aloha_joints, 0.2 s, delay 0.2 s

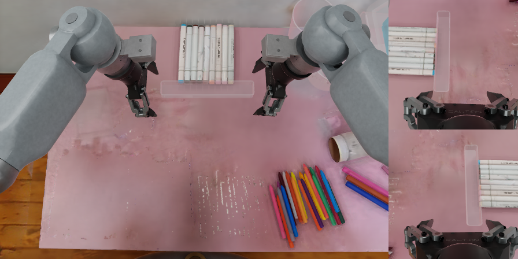R joints -22 60 -15 71 -21 -21 -76, 501 -131 87, 1 33 -94, 100 0 1, 100. L joints 22 -65 14 -72 26 26 75, 498 87 81, 0 -33 -94, -100 0 0, 101. Camera 117 0 1097, 28 0 -96, 1 -100 0
[0.389, -1.140, 0.251, -1.256, 0.448, 0.448, 1.316, 1.00, -0.382, 1.053, -0.255, 1.248, -0.372, -0.362, -1.324, 0.99]

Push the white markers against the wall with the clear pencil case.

[0.378, -1.114, 0.286, -1.282, 0.401, 0.460, 1.299, 1.00, -0.378, 1.024, -0.289, 1.272, -0.332, -0.374, -1.309, 1.00]
